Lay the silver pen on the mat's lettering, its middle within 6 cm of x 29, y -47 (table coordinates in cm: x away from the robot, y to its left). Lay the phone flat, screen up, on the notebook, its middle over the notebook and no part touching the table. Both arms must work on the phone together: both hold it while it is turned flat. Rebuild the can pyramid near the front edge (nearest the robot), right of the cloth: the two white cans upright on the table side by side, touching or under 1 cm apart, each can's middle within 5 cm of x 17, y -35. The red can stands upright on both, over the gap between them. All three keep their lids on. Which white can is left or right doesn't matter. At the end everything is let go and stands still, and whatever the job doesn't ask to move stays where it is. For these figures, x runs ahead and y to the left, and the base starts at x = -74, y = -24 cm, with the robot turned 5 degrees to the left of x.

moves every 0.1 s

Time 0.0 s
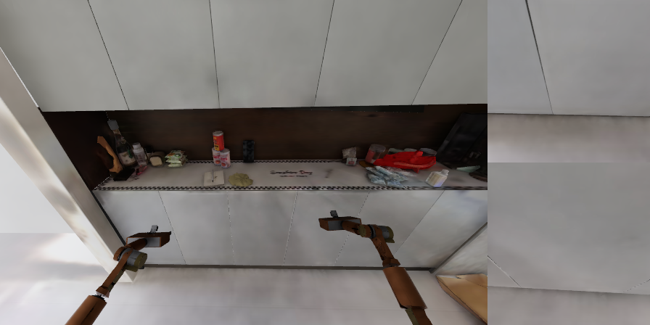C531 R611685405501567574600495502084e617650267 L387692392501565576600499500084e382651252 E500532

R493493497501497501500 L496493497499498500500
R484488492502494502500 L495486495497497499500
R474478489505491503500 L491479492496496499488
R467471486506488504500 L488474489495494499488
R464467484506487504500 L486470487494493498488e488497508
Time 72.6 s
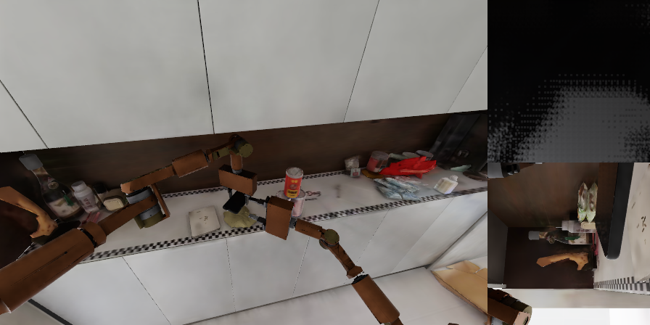C531 R503620368411499546500600500084e609650267 L492631388500600501587500451075e422575342 E500532

R503499499
hold
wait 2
L495501502e494500502
L482503505502500499500e477501505
L466507505503499499500e455504508
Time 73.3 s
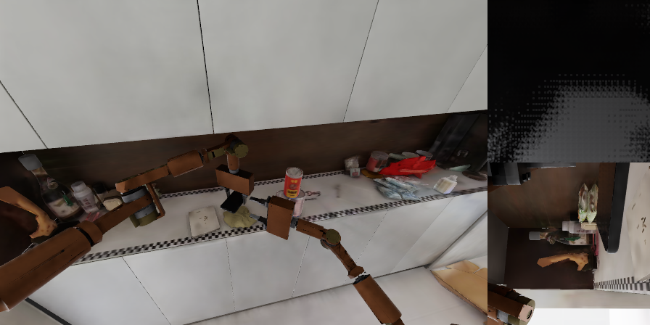C531 R504620368411500546500600501084e610650267 L487632389502600503587500451075e415575343 E500532

L453514500502499499500e440504507
L441521492e428503504
L437525483e426502499
L440526475498499501500e433501494
L450522474497499502500e447500493
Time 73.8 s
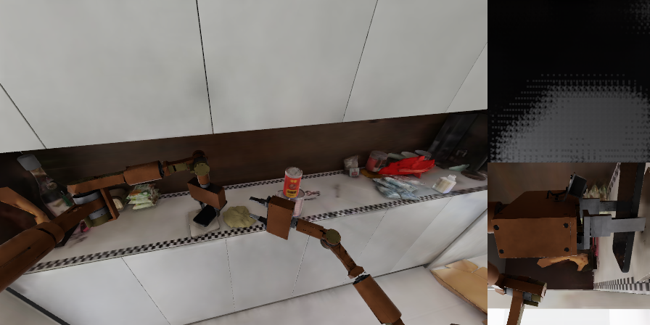C531 R504620368411500546500600501084e610650267 L457644380501600502588500452075e382577344 E500532

L469514482e468500494
L487505493e487500497
L497501499
hold
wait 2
L500504500499500500500
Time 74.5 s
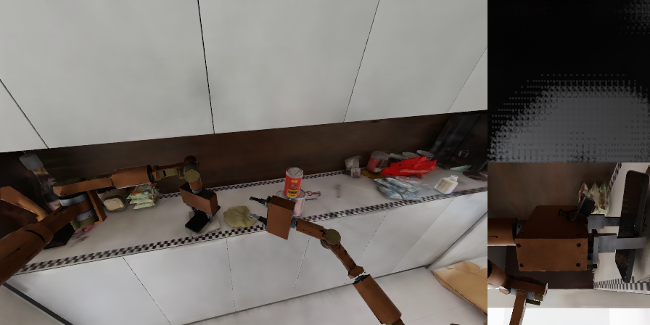C531 R504620368411500546500600500084e610650267 L452646377500600501588500453075e375577342 E500532

L500508500
L500509500
L500509499
L500505499
hold
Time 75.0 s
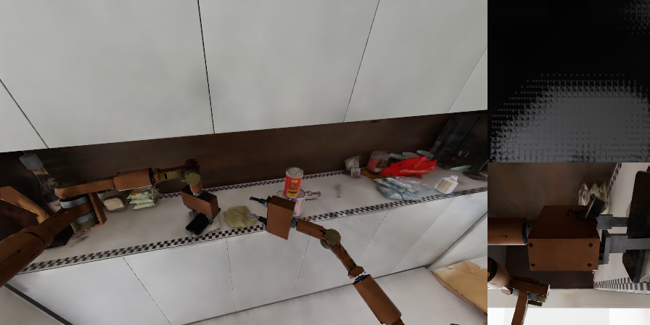C531 R504620368411500546500600500084e610650267 L452650377500600500588500453075e375578342 E500532

L500500500499500500514
L500500500499500500509
hold
hold
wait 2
L500493500
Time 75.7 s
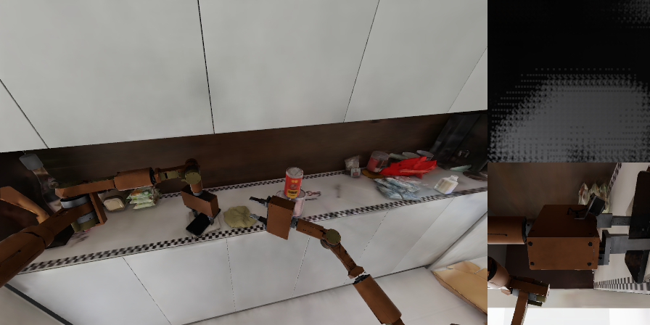C531 R504620368411500546500600500084e610650267 L452649377501600500588500453083e375578342 E500532

L500485500
L500475501
L500468501
L500472501
L500480500
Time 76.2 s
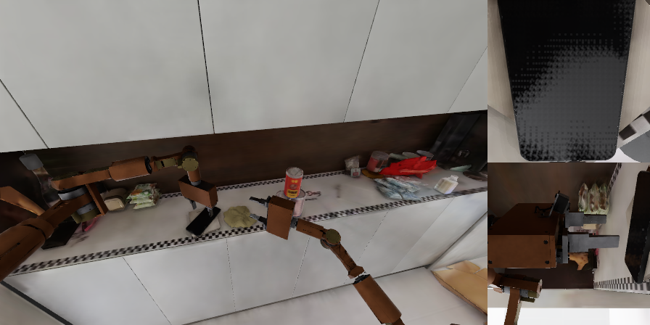C531 R504620368411500546500600500084e610650267 L452636377501600500588499452083e375572344 E500532

L500490500
L500497500
hold
hold
hold
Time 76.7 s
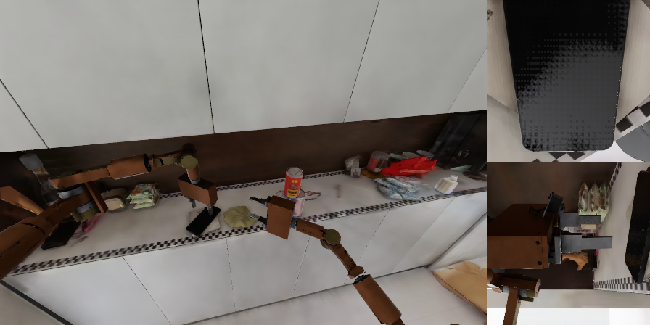C531 R504620368411500546500600500084e610650267 L452635377501600500588499452083e375571344 E500532

hold
hold
hold
hold
hold
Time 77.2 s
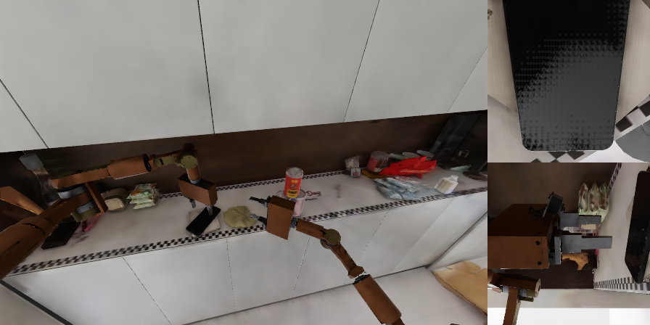C531 R504620368411500546500600500084e610650267 L452635377501600500588499452083e375571344 E500532

hold
hold
hold
hold
hold
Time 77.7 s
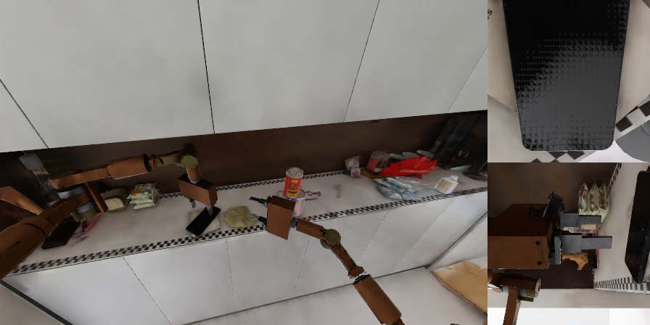C531 R504620368411500546500600500084e610650267 L452635377501600500588499452083e375571344 E500532

done
